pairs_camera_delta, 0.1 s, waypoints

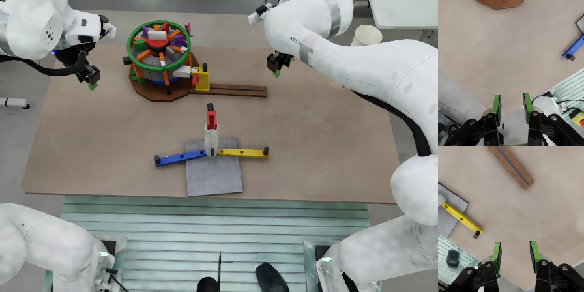R 178 -222 990, -1 44 90, 68 -66 33, 41. L -353 -172 931, -2 44 90, 80 54 -25, 38. Camera 1036, 1 -44 -90

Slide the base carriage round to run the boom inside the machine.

R: position x=+28 y=+10 z=-11 rotation rx=-0.2 ry=+2.2 rz=+4.6 grip=+1 | L: position x=+0 y=+0 z=+0 rotation rx=+0.0 ry=+0.0 rz=-0.2 grip=+1
